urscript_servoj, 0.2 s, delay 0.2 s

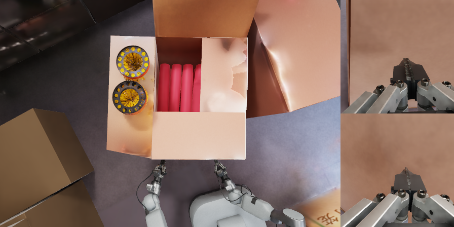R joints -50 83 -48 40 21 26 48, 445 6 390, 94 15 -32, 26 -91 32, 0. L joints 48 -50 7 -43 -61 -7 39, 533 355 459, 74 -47 -49, -30 -87 38, 0. Camera 723 268 1794, 8 -2 -100, -24 -97 0
servoj([-0.8712, 1.4504, -0.8443, 0.7046, 0.3656, 0.4611, 0.8399]) # right
rq_move(255) # right
servoj([0.8399, -0.8732, 0.1241, -0.7479, -1.0680, -0.1174, 0.6821]) # left
rq_move(255) # left

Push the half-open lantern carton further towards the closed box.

servoj([-0.8447, 1.5162, -0.8265, 0.6122, 0.3797, 0.4744, 0.8390]) # right
servoj([0.6750, -0.9018, 0.1690, -0.5260, -1.0163, -0.0962, 0.8463]) # left
